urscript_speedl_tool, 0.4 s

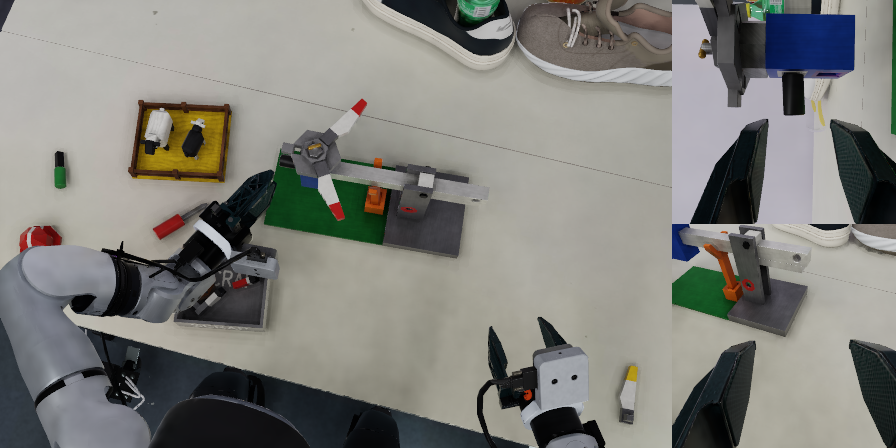R 205 796 117, -19 36 91, 98 1 20, 54. L -86 841 311, 65 1 76, 0 100 -2, 36. Camera 947, 0 96 29, 100 0 0

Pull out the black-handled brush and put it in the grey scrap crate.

speedl(in_tool([0.000, 0.000, 0.000, 0.00, 0.00, 0.00]), a=5) # right
rq_move(86) # right
speedl(in_tool([-0.003, -0.004, 0.053, 0.02, 0.04, -0.04]), a=5) # left
rq_move(147) # left
